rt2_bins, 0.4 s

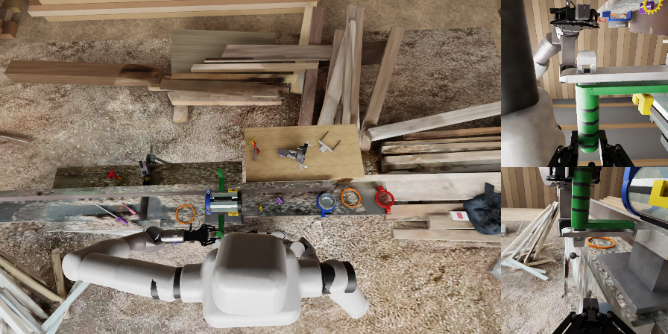R 156 43 38, 23 97 -11, 97 -22 6, 0. L 158 134 185, 1 -100 0, 100 1 -1, 24. Camera 55 -8 1349, 32 0 -95, -3 -100 -1

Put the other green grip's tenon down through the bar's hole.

0 128 128 128 128 128 128 255 128 128 122 128 128 128 255
